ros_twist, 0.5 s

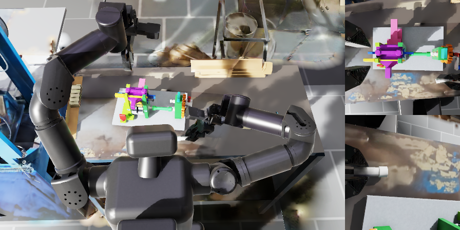R 318 -152 24, -2 51 -86, 100 4 0, 17. L 458 88 377, -1 1 -100, -99 12 1, 33. Camera -323 -65 1276, 52 -1 -85, -2 -100 0

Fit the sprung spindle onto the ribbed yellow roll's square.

right_twist: {linear: {x: 0.021, y: 0.039, z: 0.193}, angular: {x: -0.01, y: 0.01, z: 0.14}}
right_gripper: {position: 0.003}
left_twist: {linear: {x: 0.000, y: 0.000, z: 0.000}, angular: {x: 0.00, y: 0.00, z: 0.00}}
left_gripper: {position: 0.034}
